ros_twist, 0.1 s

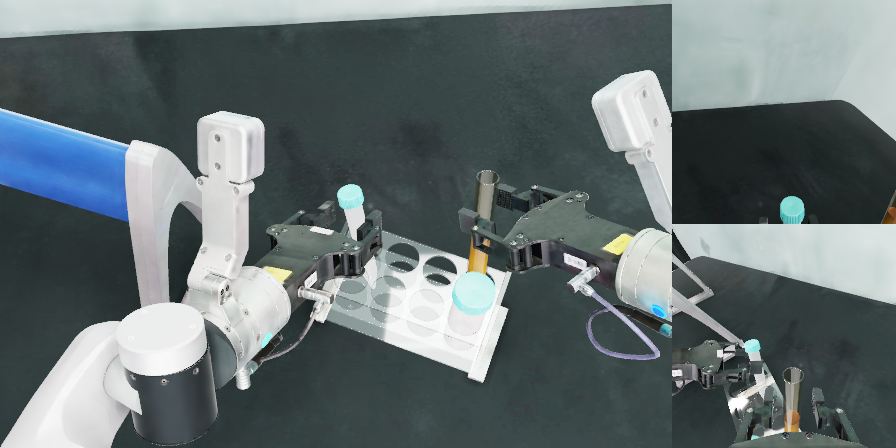R 499 -110 159, 61 64 -47, 63 -75 -21, 37. L 523 9 102, 74 -51 -44, -40 -86 31, 39. Camera 104 26 849, 49 -1 -87, -2 -100 0

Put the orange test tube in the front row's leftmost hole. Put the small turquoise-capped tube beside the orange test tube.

right_twist: {linear: {x: 0.020, y: 0.021, z: -0.010}, angular: {x: 0.00, y: 0.00, z: 0.00}}
right_gripper: {position: 0.038}
left_twist: {linear: {x: 0.024, y: -0.015, z: -0.011}, angular: {x: 0.00, y: 0.00, z: 0.00}}
left_gripper: {position: 0.039}
